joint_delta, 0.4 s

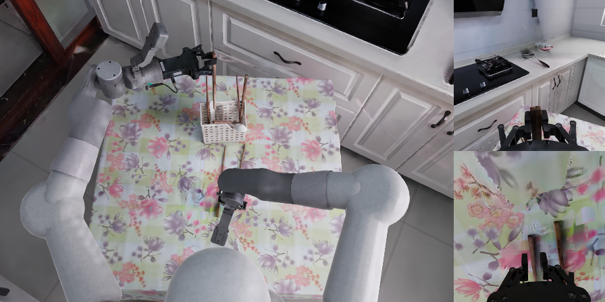R joints 101 15 -123 -98 7 3 57, 362 -13 49, 7 2 -100, 25 97 4, 17. L joints -91 30 84 -48 -83 12 -52, 650 54 429, 38 -92 -12, -92 -39 4, 14. Camera 39 1 1243, 40 0 -92, 2 -100 1

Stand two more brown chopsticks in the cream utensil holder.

R505482494509491473512501 L512488490519483504490486
